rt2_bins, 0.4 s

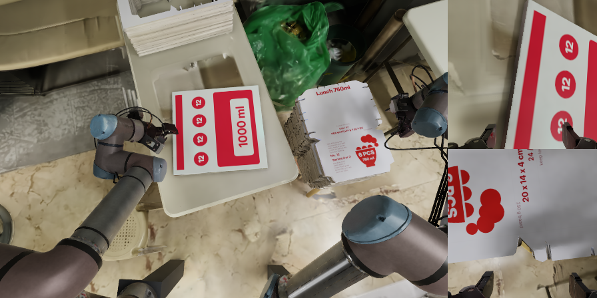R 696 -619 122, 0 0 -100, 100 8 0, 87. L 629 233 81, 20 -42 -88, 25 -85 47, 80. Camera 325 -28 1036, 26 4 -96, 4 -100 -3

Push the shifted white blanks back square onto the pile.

0 128 128 129 128 128 128 0 128 128 128 128 128 128 21
